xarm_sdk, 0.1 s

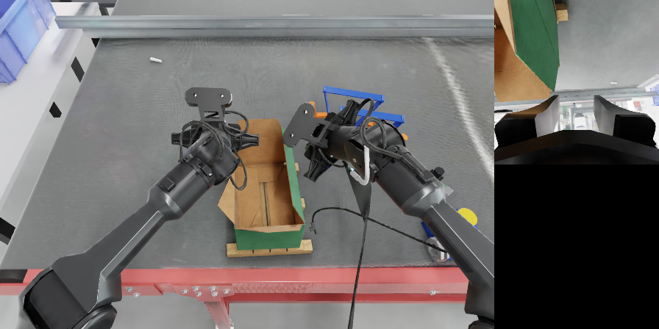R 403 -195 234, 69 7 -72, -62 57 -53, 26. L 445 12 231, 77 -2 -63, 8 99 7, 42. Camera 0 -9 746, 57 -5 -82, -10 -99 -1
right.set_servo_cartesian([403.2, -194.8, 233.6, -143.6, 26.0, -114.7])
right.set_gripper_position(268)
left.set_servo_cartesian([444.6, 11.8, 230.8, 173.6, 50.3, 170.3])
left.set_gripper_position(438)

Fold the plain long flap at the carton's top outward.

right.set_servo_cartesian([406.5, -188.5, 231.7, -144.5, 27.8, -114.0])
left.set_servo_cartesian([437.7, -23.6, 232.9, 172.7, 49.9, 171.1])
left.set_gripper_position(419)
